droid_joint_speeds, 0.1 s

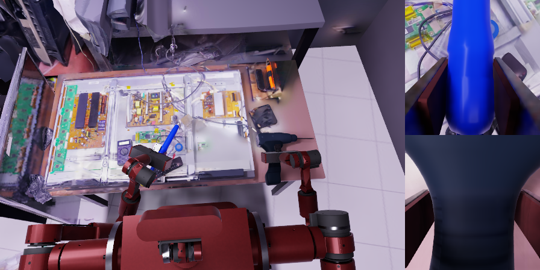R joints 106 -68 -89 -108 22 99 6, 413 -412 -6, 41 0 -91, 0 -100 0, 62. L joints -92 -112 145 -129 27 115 -8, 413 127 123, 46 -25 -85, -47 -88 1, 27. Camera -4 -47 1244, 40 -1 -92, -7 -100 -1

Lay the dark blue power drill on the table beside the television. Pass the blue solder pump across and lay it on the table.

[-0.02, -0.03, 0.00, -0.02, -0.06, -0.06, 0.03, 0.12, -0.28, -0.16, -0.02, 0.54, -0.80, -0.19, 0.46, 1.00]
